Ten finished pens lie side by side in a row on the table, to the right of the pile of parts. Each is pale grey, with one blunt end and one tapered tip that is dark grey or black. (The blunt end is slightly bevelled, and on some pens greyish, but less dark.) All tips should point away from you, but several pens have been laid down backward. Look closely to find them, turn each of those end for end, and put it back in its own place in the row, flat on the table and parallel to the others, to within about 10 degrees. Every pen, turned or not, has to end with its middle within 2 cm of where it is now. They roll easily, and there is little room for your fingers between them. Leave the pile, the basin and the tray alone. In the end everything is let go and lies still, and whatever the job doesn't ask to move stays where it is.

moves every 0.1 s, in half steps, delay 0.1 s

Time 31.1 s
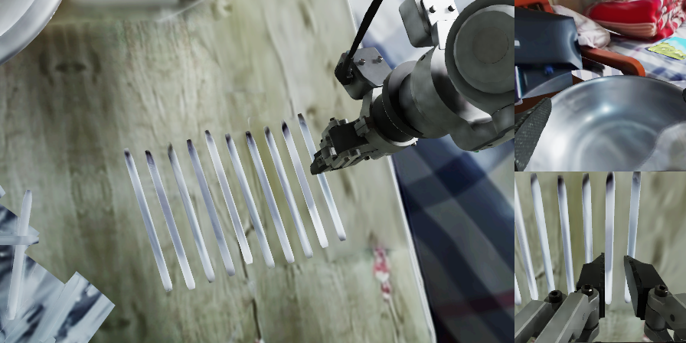C561 R604701333500600500595500532031e661561300 L484654356501525597600503498101e485650192

R483410514500498500540
R483418514500498500540
R491454509502498500540
R493484505502498500526e492482503
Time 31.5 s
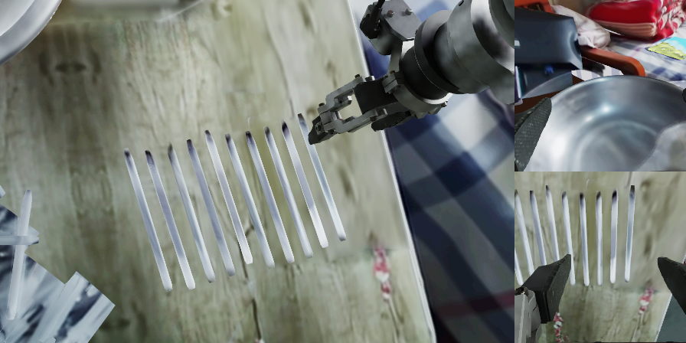C561 R601686336500600501594500533089e662552298 L484654356501525597600503498101e485650192

R500500496498500500512e491488505
hold
hold
hold
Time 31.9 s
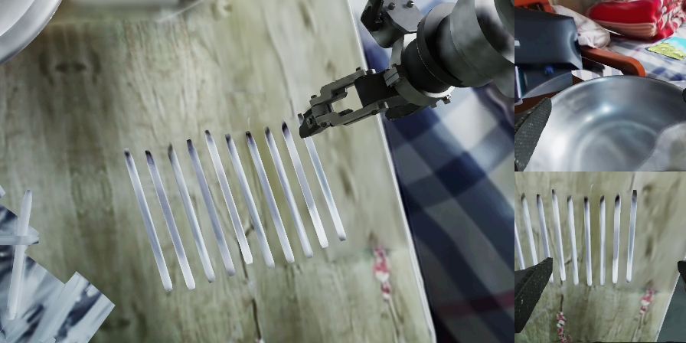C561 R601686335499600500594500533100e662550298 L484654356501525597600503498101e485650192

hold
hold
hold
hold
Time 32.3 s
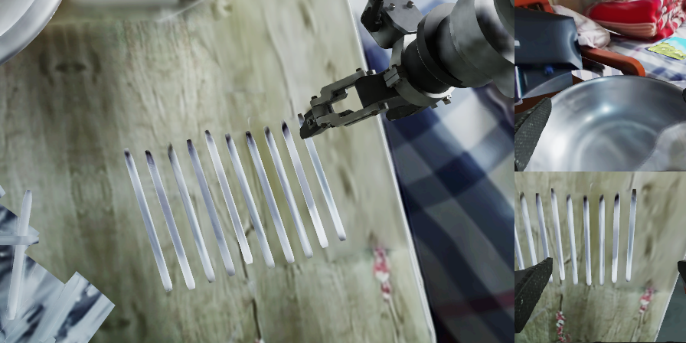C561 R601686335500600500594500533100e661550298 L484654356501525597600503498101e485650192

hold
hold
hold
hold
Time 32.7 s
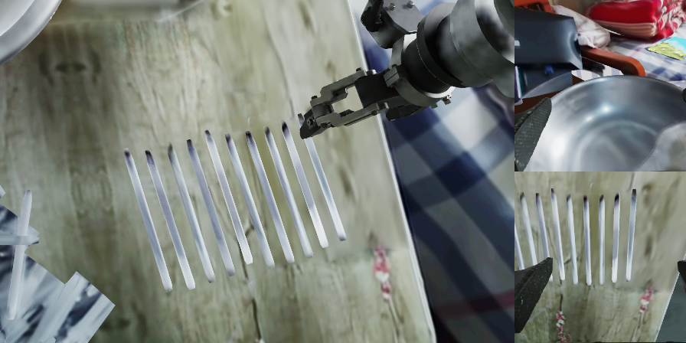C561 R601686335500600500594500533100e661550298 L484654356501525597600503498101e485650192

hold
hold
hold
hold
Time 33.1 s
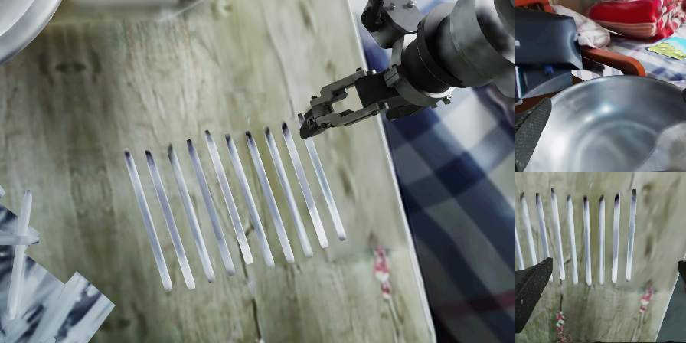C561 R601686335500600500594500533100e661550298 L484654356501525597600503498101e485650192

hold
hold
hold
hold
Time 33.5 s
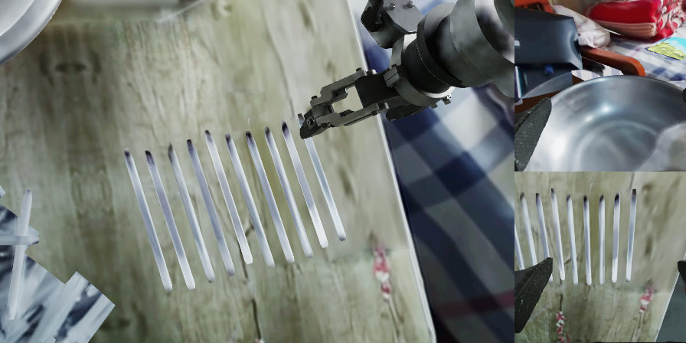C561 R601686335500600500594500533100e661550298 L484654356501525597600503498101e485650192

done
